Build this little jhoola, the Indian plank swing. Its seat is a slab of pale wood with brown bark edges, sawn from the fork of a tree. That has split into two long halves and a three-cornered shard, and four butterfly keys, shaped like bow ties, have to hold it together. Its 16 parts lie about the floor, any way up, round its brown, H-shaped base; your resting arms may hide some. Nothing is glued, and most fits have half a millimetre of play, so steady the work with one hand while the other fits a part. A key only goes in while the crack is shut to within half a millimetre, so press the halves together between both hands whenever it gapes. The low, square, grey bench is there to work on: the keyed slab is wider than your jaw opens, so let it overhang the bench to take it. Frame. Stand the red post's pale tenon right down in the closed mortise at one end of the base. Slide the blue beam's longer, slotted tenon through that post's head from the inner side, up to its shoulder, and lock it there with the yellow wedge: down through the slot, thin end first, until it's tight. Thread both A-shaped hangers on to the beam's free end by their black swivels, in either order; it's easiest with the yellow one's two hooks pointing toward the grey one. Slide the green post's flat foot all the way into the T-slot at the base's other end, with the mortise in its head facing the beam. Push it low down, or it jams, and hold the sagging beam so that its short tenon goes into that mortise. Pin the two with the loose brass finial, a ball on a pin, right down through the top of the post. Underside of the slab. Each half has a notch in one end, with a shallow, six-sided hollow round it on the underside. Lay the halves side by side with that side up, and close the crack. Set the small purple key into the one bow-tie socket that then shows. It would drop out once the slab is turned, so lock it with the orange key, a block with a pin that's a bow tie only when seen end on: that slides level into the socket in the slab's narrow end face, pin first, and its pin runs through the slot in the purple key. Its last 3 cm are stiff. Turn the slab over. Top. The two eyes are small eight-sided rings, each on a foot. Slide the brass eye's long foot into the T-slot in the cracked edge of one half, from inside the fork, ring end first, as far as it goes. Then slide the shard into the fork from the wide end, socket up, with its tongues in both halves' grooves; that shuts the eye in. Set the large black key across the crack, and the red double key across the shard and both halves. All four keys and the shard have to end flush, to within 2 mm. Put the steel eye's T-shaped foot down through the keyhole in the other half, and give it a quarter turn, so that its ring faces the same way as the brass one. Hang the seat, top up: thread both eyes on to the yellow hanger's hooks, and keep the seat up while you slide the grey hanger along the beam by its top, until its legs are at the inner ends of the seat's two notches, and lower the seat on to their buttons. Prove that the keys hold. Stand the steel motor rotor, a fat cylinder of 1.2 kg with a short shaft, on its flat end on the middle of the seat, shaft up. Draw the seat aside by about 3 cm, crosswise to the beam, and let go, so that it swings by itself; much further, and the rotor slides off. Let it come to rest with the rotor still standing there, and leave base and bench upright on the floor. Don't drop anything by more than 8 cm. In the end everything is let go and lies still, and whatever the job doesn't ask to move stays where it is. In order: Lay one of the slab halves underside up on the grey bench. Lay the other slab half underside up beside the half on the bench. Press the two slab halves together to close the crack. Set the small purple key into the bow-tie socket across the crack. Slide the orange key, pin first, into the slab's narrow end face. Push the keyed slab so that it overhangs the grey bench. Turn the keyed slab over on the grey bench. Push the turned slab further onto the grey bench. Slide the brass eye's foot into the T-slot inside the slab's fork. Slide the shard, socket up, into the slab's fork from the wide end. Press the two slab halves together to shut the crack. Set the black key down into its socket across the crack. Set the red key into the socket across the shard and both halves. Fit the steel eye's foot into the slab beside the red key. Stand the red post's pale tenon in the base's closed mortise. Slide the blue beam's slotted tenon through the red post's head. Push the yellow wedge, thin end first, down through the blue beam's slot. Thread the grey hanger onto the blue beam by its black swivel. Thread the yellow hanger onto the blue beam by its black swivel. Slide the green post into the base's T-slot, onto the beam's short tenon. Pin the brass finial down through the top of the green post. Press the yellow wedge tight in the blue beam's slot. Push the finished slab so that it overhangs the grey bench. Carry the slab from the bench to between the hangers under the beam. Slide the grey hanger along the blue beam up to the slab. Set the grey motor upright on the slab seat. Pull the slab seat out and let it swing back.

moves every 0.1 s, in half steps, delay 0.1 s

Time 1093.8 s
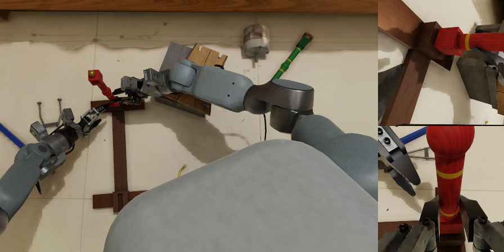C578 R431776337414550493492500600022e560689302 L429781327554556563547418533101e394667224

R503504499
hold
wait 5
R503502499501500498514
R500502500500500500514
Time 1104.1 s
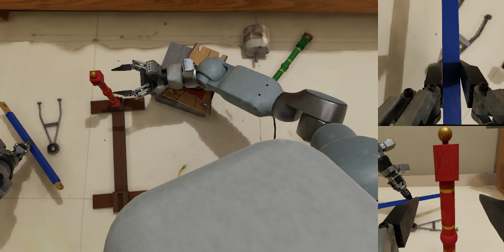C578 R441736338400500492492500600071e578691295 L371772296501585552567460563018e382644195

L542472490507506486490
L536472490507506488490
L553460490509508482490
L558454483510510478490
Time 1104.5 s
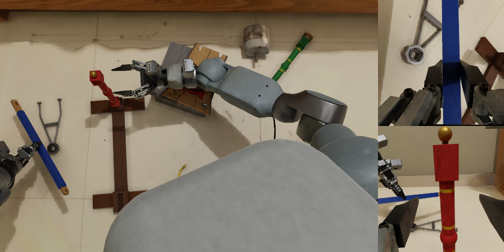C578 R441736338400500493493500600071e578692294 L381765294515580558565448556018e382639190

L538470489507506486490
Re493508489 L538472489507506488490
Re494508487 L552462485511508483490
L558456481510510478490
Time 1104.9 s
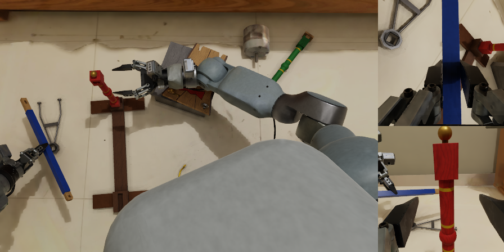C578 R442736338400500493493499600071e578692294 L390757292527574562561437549018e382634186

L538474484506506485490
L536472488507506488490
L551462485511508483490
L561456480510510478490
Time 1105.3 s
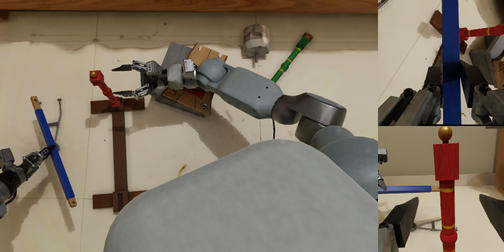C578 R442736338400500493493500600071e577692293 L399750289539566565555427541018e382631184

L540474485505506487490
L538472489507506488490
Re493508489 L551460485509508482490
Re493508489 L559458479510510478490
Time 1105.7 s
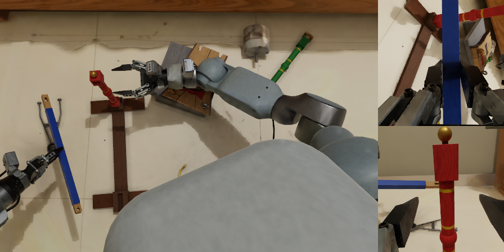C578 R441736338400500492492499600071e577693293 L408742287549557566548419534018e382629182

L537474486507506486490
L539474487507506486490
L551460485509508482490
L559456479510510480490
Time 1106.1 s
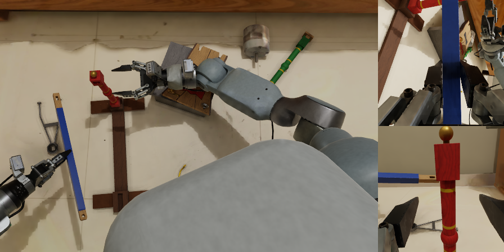C578 R441736337400500493493500600071e577693292 L417735284559545567539412526018e382628181

L539472487507506488490
L541474488508508484490
L548466486510510478490
L550470487508510479490
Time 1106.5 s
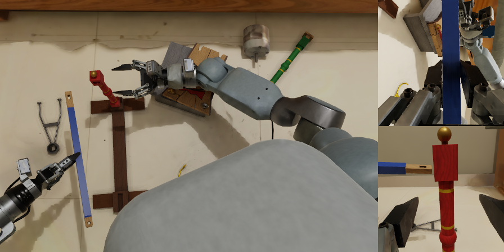C578 R442736338400500493493499600071e577693292 L427727281568533566529406517018e382628181

L529484492504504489490
L527492497507506486490e505532504
Re493506491 L532492499511508481490e507548511
Re493506491 L529496502510506480490
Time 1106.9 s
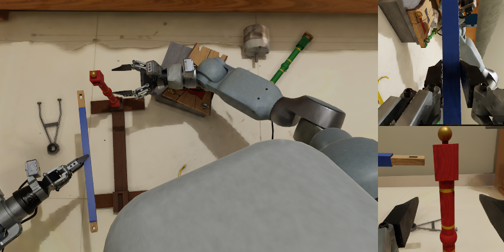C578 R442736338400500492492499600071e577693291 L434724280575521563518402511018e383632182

L515500499506504489490
L509506503505504491490
L509508505506506489490
L510514508504506489490
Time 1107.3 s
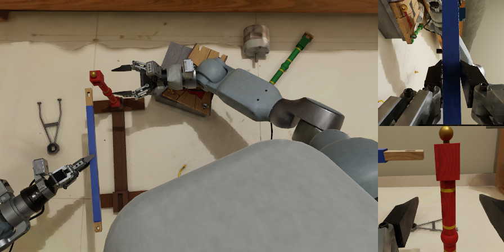C578 R441736337400500492492500600071e576694290 L438723280579510561509401505018e384640185

L505514508504504489490
L505512508506504489490
L506512507506504489490
L502508505502502494490
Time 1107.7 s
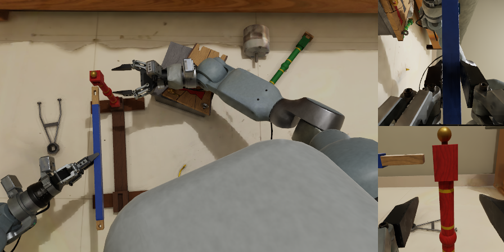C578 R442736338400500493493499600071e576694290 L440725281581501558501400501018e385648189

L499506504
L497500501
hold
hold
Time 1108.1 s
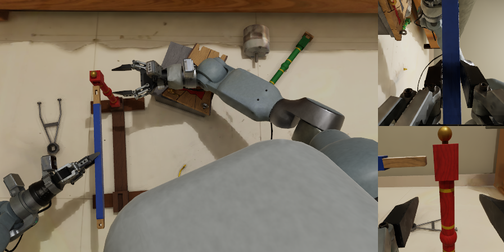C578 R442736338400500493493499600071e576694290 L440726282581500558499400500018e386650191

hold
R485500499500500500477 L499500504
R471500498500500500477 L497498507503502499490
R477498500500500500483 L498500506
R482498502500500500483 L500500504
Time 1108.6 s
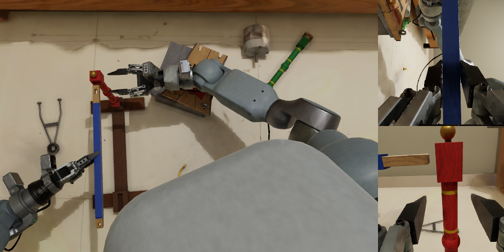C578 R438736337400499492492500600051e574695290 L440726282582499557499400499018e386651191

R482502504500500500487
R478500501500500500491
R486498503
R490500505
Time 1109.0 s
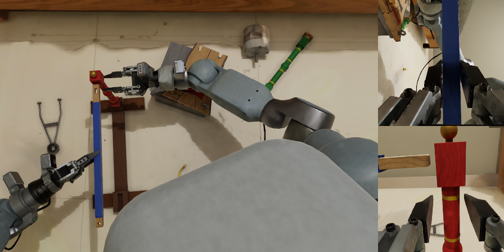C578 R435736336400499492492500600037e571695291 L439726283582499557499400499018e386651191

R486500503
R483498500
R484498503 Le495492509
R490500503 Le494492511
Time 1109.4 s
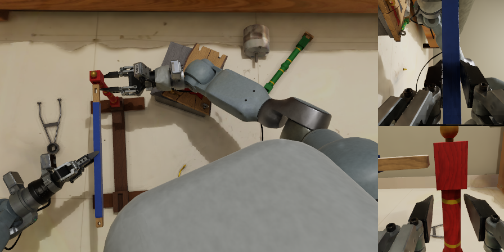C578 R432736336400499492492500600037e569695291 L439726283582499557499400499018e386651192

R496500505500500500482
R499500504500500500482
R499498504502500501487
R499498502
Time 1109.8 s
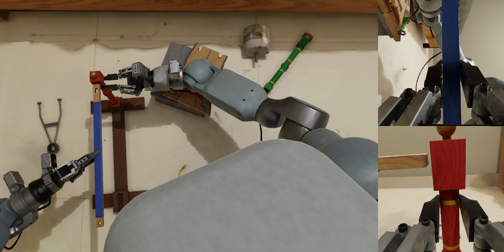C578 R432736336400500492492500600022e568695291 L440726283582499557499400499018e385651193

R499498502
hold
hold
R499498502500502500478
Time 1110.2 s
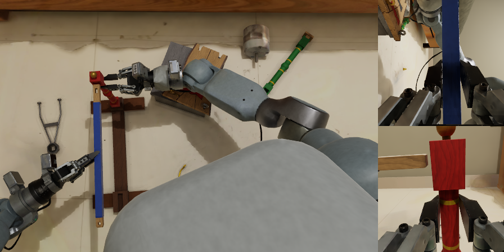C578 R432736336400500492492500600022e568695291 L440726283582499557499400499018e385650193

R499498502500502500479
R500498500500500500479
hold
hold
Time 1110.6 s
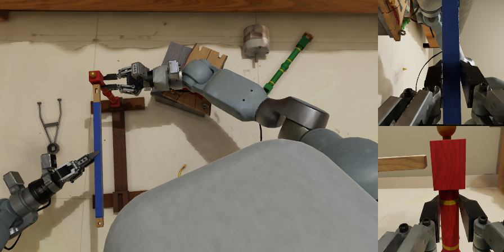C578 R431736337400500492492500600022e568695291 L440726283582499557499400499018e385650193

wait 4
L499500504
L497498509499500497490
L497500509
L498502506
L499502504
hold
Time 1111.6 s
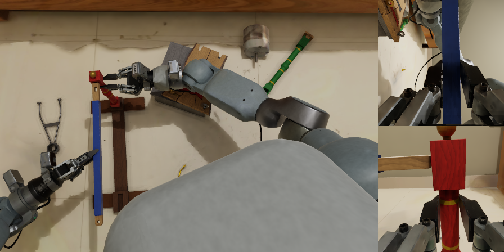C578 R431736337400500492492500600022e568695291 L439726284582498557498400500018e385651194

L501500503
L501500503
hold
L501502503
L499500502
L497500501
L497498501e495492509
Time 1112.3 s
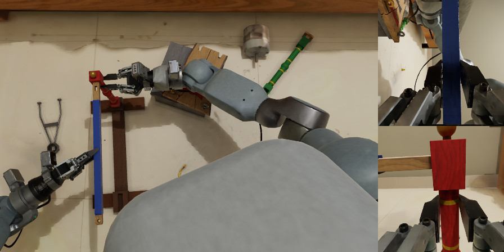C578 R431736337400500492492500600022e568695291 L439726284582498557498400500018e385651194

L497496501e495490509
L500498500
L502498501
L501500503
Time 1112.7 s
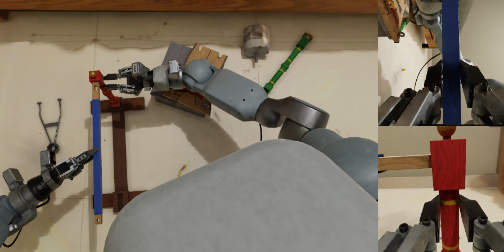C578 R431736337400500492492500600022e568695291 L439726285582498557498400500018e385650195

L500502504
L498502510
L499500515
L498500510
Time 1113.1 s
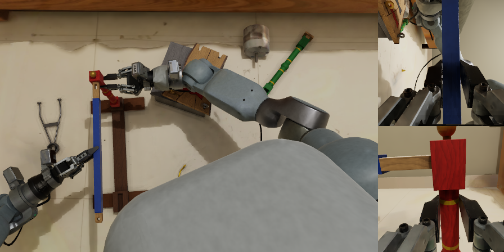C578 R431736337400500492492500600022e568695291 L439726286582498557498400500018e385651196

L498500510
L498500512
L499500515
L499500515
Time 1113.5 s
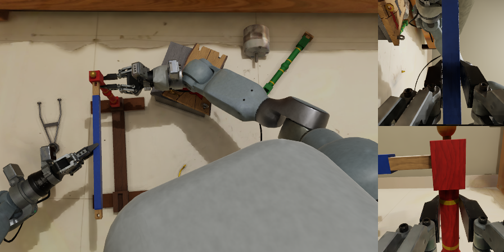C578 R431736337400500492492500600022e568695291 L439726288582498557498400500018e385651197

L499500515
L498500512
L497500514
L498500516e496498516
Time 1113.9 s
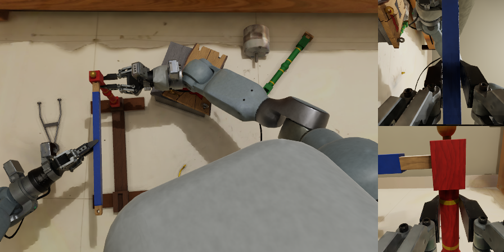C578 R431736337400500492492500600022e568695291 L439726291582498557498400500018e385652198

L499500515e496496516
L498500512
L500500513
L500500513
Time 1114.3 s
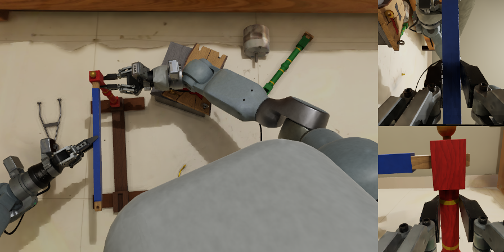C578 R431736337400500492492500600022e568695291 L438726293582498557498400500018e385652201

L500500513
L499500515
L499500515
L497500514
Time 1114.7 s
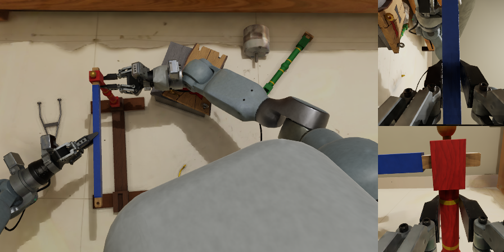C578 R431736337400500492492500600022e568695291 L438726296582498557498400500018e385653202

L497500514
L500500513
L499500508e495494513
L499498504e496492511
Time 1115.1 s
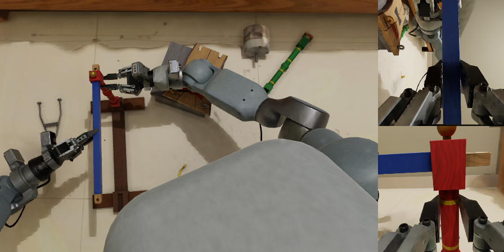C578 R431736337400500492492500600022e568695291 L438726298582498557498400500018e385654204

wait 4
R500500500 L499502502
R500502500
R500502500500500500514 L499502502500500500514
R498502499500500500510 L498502499500500500514
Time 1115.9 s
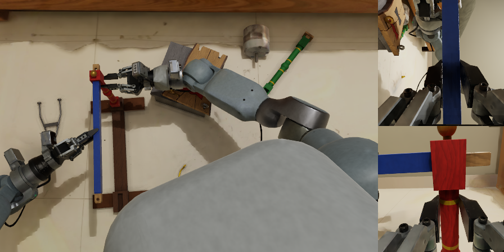C578 R432736337400500493493500600022e568695291 L438726298582498557498400500018e385653205

R498500499500500500508 L498500499500500500512
L501502498500500500505
L503502499
L503502497
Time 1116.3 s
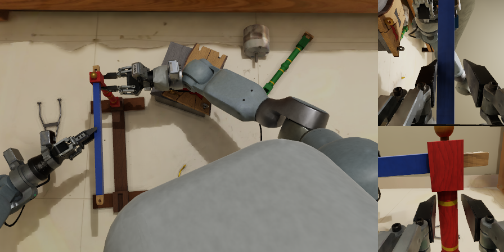C578 R431736336400500492492500600030e568695291 L438726299582498557498400499031e385653205

L501502496
R501502503500500500522 L486502486
R501502503500500500522 L469502475
R516500502500500500515 L459506472
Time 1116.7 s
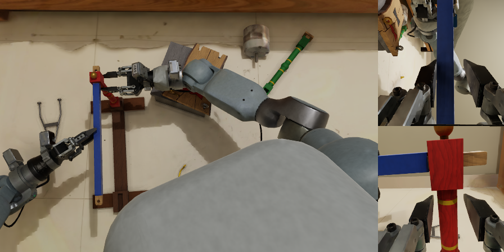C578 R431737337400500492492500600042e568695291 L436725297582497557497400499031e385653205

R527498502 L462506475
R535502504 L471504481
R523504502 L483504487
R517500500 L494504493
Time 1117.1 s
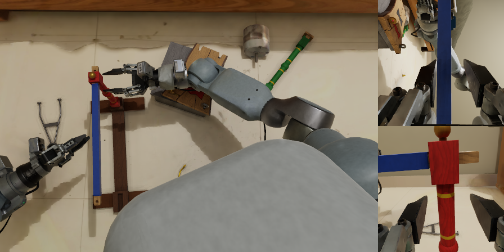C578 R436736337400500492492499600051e571695291 L430725293582497557498400499031e384652204

R517498500 L499504497
R521502501 L499502497
R519502501 L501502498
R519502501
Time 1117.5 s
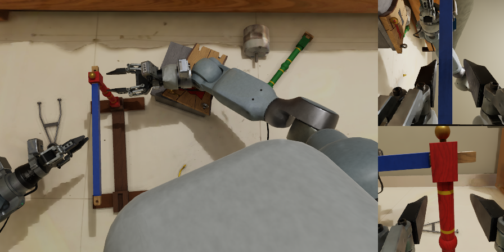C578 R438736337400500492492499600051e573694291 L429726293582498557498400499031e384652204

R519500501 Le497492509
R515502501 Le497492509
R508502501
hold
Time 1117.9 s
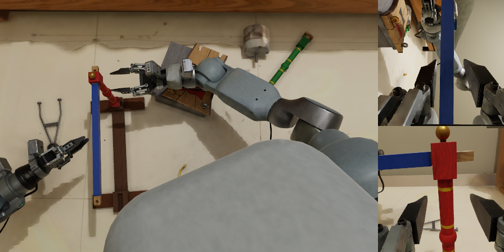C578 R441736337400500492492499600051e575694290 L430726292582498557498400500031e384651204

hold
hold
hold
hold
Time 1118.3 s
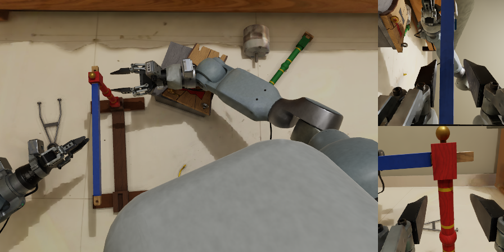C578 R441736338400500492492500600051e576694290 L430726292582498557498400500031e384651205

hold
hold
R528496493496498492500
R558490487494494487500
R572484484493492485500
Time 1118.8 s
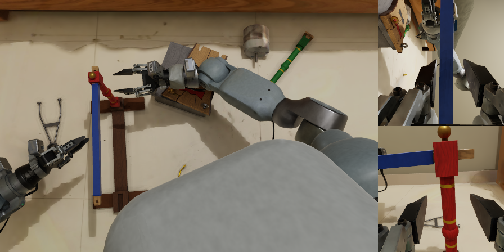C578 R445736337400503491491502600051e579693290 L430726293582498557498400500031e384651205

R541484488497494490500
R540484485497494490500
R554486482494492487500
R571486482493492485500
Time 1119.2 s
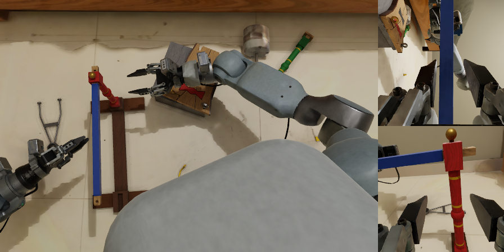C578 R456734335402512486487507599051e592689290 L430726293582498557498400500031e384651205

R541488488496494492500
R540488485497494490500
R556488482495494485500
R572486484494492483500
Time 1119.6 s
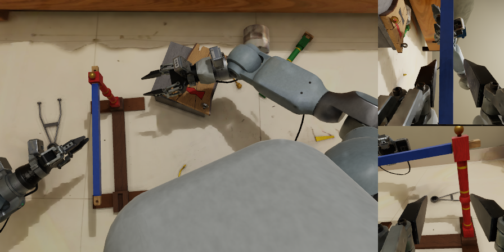C578 R468733332404520482484512598051e602684291 L430726293582498557498400500031e384651205

R543488488497494490500
R541492488499496491496e531480492
R556494482497496486500e542472490
R572494484496494482500
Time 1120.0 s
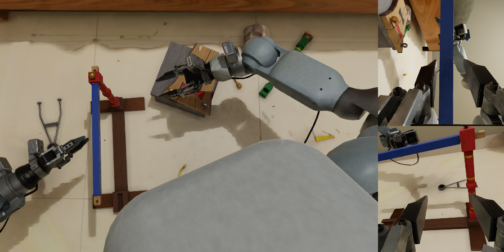C578 R479731330407528478482516597050e611677290 L430726293582498557498400500031e384651205

R544492491498496489500
R543494488500498489500
R556498482499496485500
R572498484500496483500
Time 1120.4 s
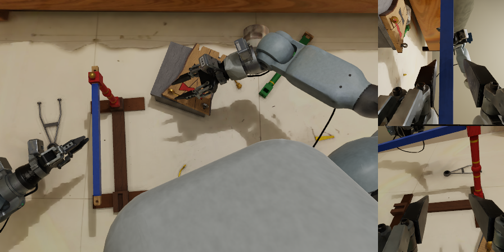C578 R491731327411537475481520596048e619670290 L430726293582498557498400500031e384651205

R543494488502498490500
R544498486502498488500
R555500484501498485500
R573502487503498482500
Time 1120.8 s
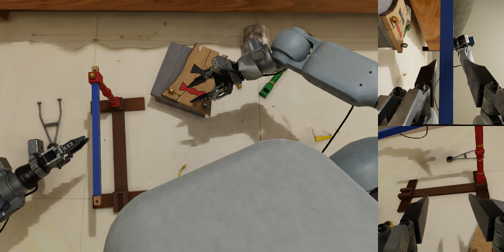C578 R502730325415546474481521596048e627661289 L430726293582498557498400500031e384651205

R545500489500498487500
R543498488500498487500
R555498484501498485500
R572502484503498482500
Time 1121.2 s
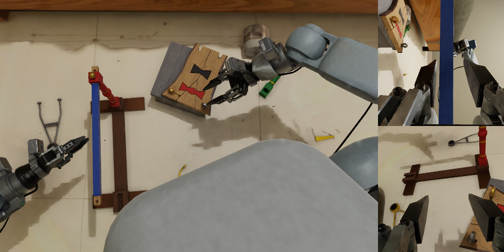C578 R513730323421555473482522596048e633651288 L430726293582498557498400500031e384651205

R544502486502500488500
R545500487502500488500
R558500483502498484500
R573502487503498480500e519432494
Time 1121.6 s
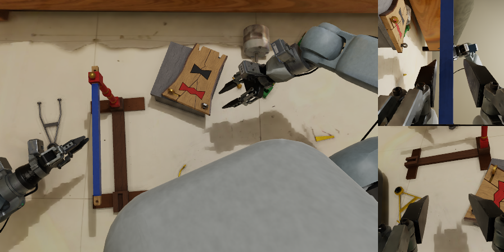C578 R525731320427563474484522596048e638639287 L430726293582498557498400500031e384651205

R543500488502498490500
R544502486500498487500
R559502486502498484500
R571500486503498482500
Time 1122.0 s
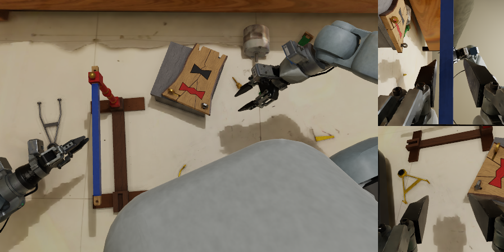C578 R536731318434571474485522596048e640628286 L430726293582498557498400500031e384651205

R546502485500498487500
R545504483500498487500
R559504484502498484500
R575506483503498480500
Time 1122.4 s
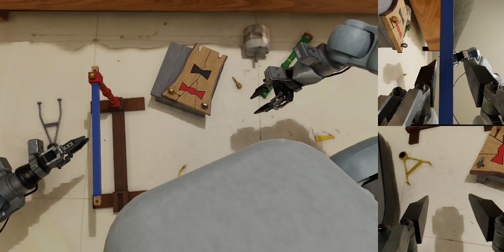C578 R548731316442577474487522597048e641615287 L430726293582498557498400500031e384651205

R546504485500498487500
R545512483501498485500
R558520483503498480500
R571524482505498476500
